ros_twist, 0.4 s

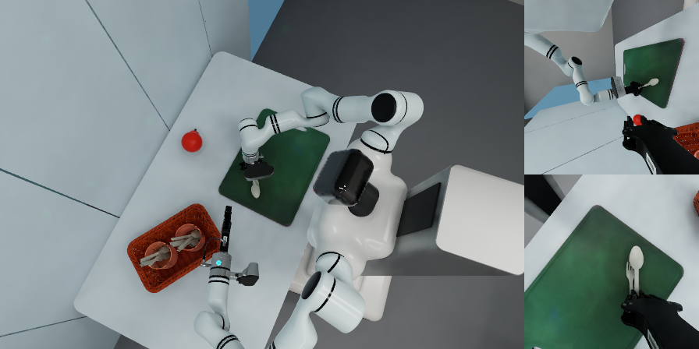R 331 -108 36, -3 5 -100, 84 54 0, 9. L 312 110 259, 33 -90 -30, 7 34 -94, 28. Camera 138 242 1312, 11 -26 -96, -92 -39 0

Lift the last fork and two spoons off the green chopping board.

right_twist: {linear: {x: -0.006, y: -0.006, z: -0.023}, angular: {x: 0.00, y: 0.00, z: 0.00}}
right_gripper: {position: 0.000}
left_twist: {linear: {x: 0.000, y: 0.000, z: 0.000}, angular: {x: 0.00, y: 0.00, z: 0.00}}
left_gripper: {position: 0.028}
